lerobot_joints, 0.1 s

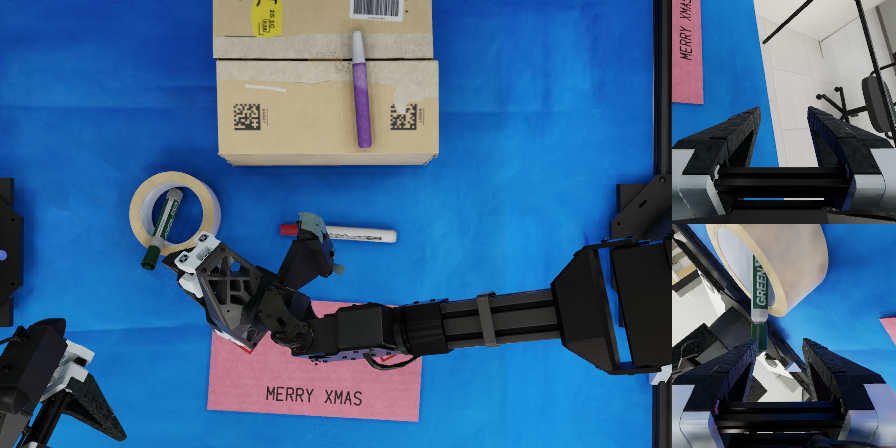R joints 10 35 -5 107 -28 29, -21 162 77, 31 75 -58, -64 -29 -71, 39. L joints -38 -33 66 0 -8 -47, -197 211 190, -55 -72 -42, -73 17 66, 40. Camera 10 -4 851, 3 -2 -100, 0 -100 2
{"right_j1.pos": 9.9, "right_j2.pos": 34.9, "right_j3.pos": -5.1, "right_j4.pos": 107.1, "right_j5.pos": -28.4, "right_j6.pos": 28.6, "right_grip.pos": 71, "left_j1.pos": -37.6, "left_j2.pos": -33.3, "left_j3.pos": 65.9, "left_j4.pos": 0.4, "left_j5.pos": -7.6, "left_j6.pos": -47.1, "left_grip.pos": 71}

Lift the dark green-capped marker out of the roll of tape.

{"right_j1.pos": 9.8, "right_j2.pos": 33.8, "right_j3.pos": -6.2, "right_j4.pos": 106.6, "right_j5.pos": -28.2, "right_j6.pos": 29.6, "right_grip.pos": 72, "left_j1.pos": -39.4, "left_j2.pos": -35.6, "left_j3.pos": 66.9, "left_j4.pos": 2.4, "left_j5.pos": -8.4, "left_j6.pos": -52.2, "left_grip.pos": 72}
